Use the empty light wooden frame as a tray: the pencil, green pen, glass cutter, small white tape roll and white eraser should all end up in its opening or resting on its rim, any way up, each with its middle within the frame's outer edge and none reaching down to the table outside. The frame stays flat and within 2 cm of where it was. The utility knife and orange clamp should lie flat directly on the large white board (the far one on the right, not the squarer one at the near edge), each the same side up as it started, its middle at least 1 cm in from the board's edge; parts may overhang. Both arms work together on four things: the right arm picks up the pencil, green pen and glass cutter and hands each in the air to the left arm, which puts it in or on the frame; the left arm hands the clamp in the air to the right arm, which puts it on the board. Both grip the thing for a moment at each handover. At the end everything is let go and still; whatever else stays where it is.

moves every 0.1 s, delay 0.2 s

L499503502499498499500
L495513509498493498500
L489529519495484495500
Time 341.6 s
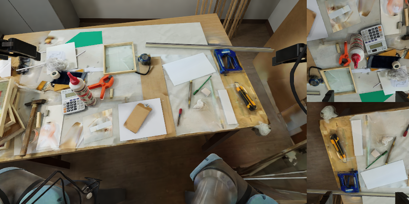C562 R588588325499589547400499500088 L408587331502589546400500505087

L480550530492474492500
L469572537489463489500
L457593541486454487500
L445612539484445485500
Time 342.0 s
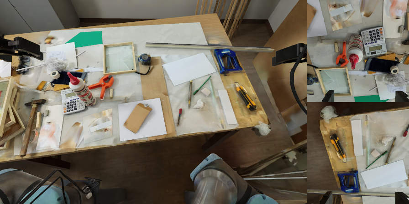C562 R588588325499589547400499500088 L405593335500590543400504493087

L454592528488456488500
L446603520487451488500
L438612510487447488500
L449591505489457490500
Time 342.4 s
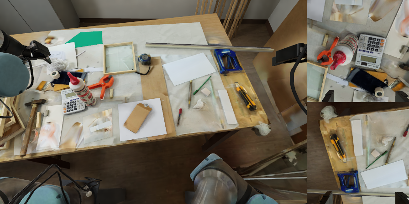C562 R588588325499589547400499500088 L395616345496595531412511454087

L442603496488452490500
L439609485487449489500
L452588485490459492500
L449593476489456492500
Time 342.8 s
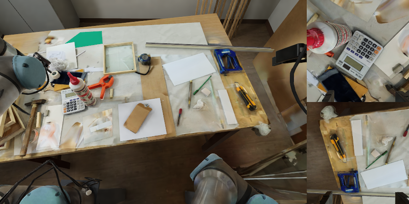C562 R588588325499589547400499500088 L381640347494598519438512423087

L452592469490456492500
L453591464490456492500
L459583463491460493500
L470564469492469495500
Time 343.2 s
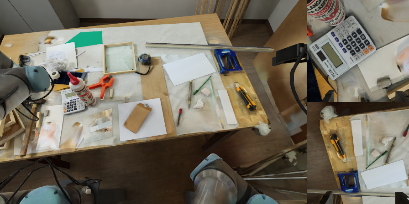C562 R588588325499589547400499500088 L369662342496600508471507405087

L481543478495480497500
L489525486497488498500
L495513492498494499500
L497507496499497499500
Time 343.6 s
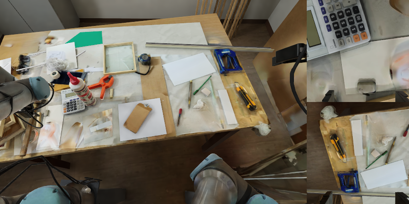C562 R588588325499589547400499500088 L360679334500600501500501400087

L499503498
L500502499
hold
hold
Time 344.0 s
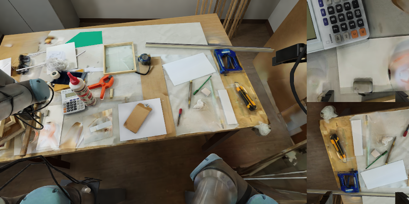C562 R588588325499589547400499500088 L359681333500600500502500400087

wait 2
R503503503
R511512510497499500500
R523527521494497499500
R536546534491495499500
R547568547487493499500
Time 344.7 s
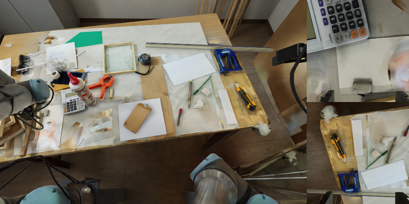C562 R589588326499589546400499500088 L359681333501600500503500400087

R554590556484491498500
R556612562481490498500
R542593549485492498500
R538607548484491497500
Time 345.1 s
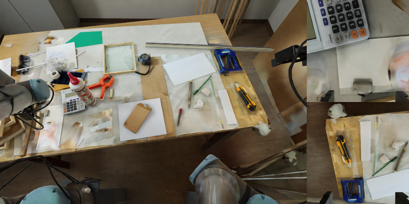C562 R600603336498593537400500495088 L360681333501600500503500400087

R532620545483490497500
R523597535487491497500
R519611533485490497500
R514619528485489497500
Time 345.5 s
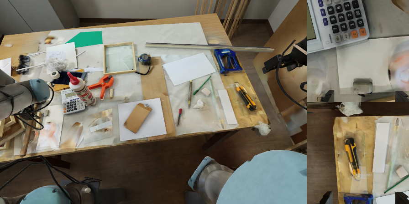C562 R610628348497597524401500487088 L360681333500600500503500400087

R510627524484489497500
R506601517487491498500
R502595511488492498500
R499582507490493498500
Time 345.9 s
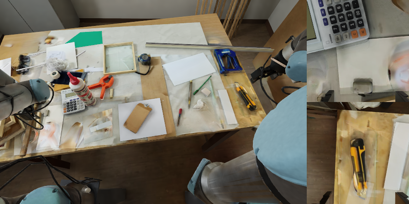C562 R614656355498599511402501479088 L360681333500600500503500400087

R498566504492494498500
R498546502494496499500
R498528501497497499500
R499515500
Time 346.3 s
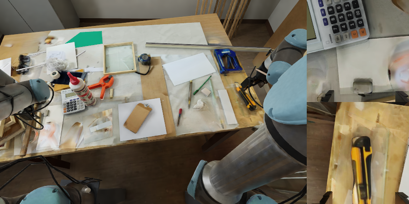C562 R615676358499600502404500473088 L360681333500600500503500400087

R499507500
R500504500
R500502500
hold
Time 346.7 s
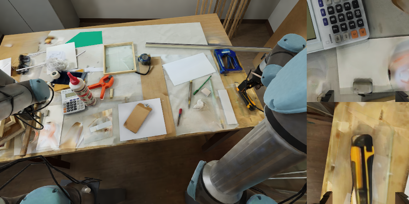C562 R614681358500600500404500471088 L360681333500600500503500400087

hold
hold
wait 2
R500503500500500500472 L500503500500500500463
R500506500500500500472 L499506500500500500463
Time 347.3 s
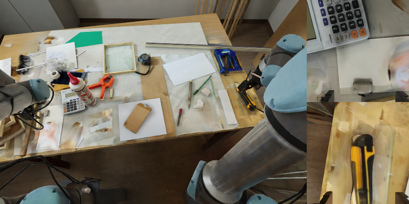C562 R614681358500600500404500471088 L360681333500600500503500400087

R500508499500500500472 L499509500500500500463
R500510499 L499511500
R500510499500500500485 L500511500500500500479
R501509499 L500511500500500500494
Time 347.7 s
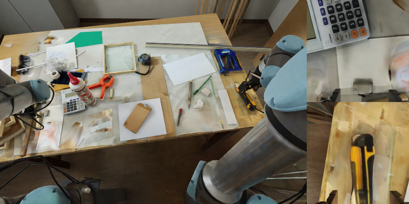C562 R614683358500600500404500471068 L359682333500600500503500400064

R501509500 L500510500
R501508500 L500509500
R501507500 L500508500
R501506500 L500507500
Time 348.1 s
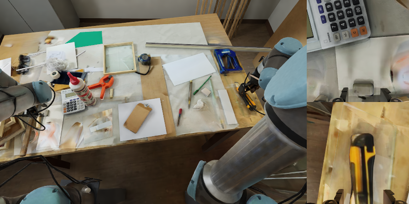C562 R614685358500600500404500471060 L359684333500600500503500400050

R501506499 L500507500
R501505499 L500506500
R501505499 L500506500
R501505499 L500505500
